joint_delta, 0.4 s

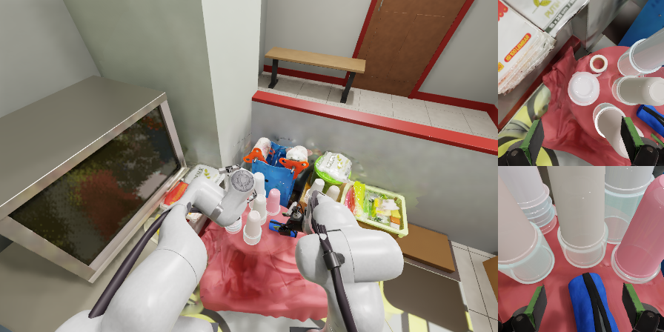R joints 45 16 -45 -143 106 126 -146, 515 -118 104, 43 70 -57, 85 -52 0, 88. L joints -3 -24 -18 -141 15 136 -52, 482 112 336, 42 17 -89, 37 -93 0, 87. Camera -47 26 1111, 69 2 -73, 4 -100 1

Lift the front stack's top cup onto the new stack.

done
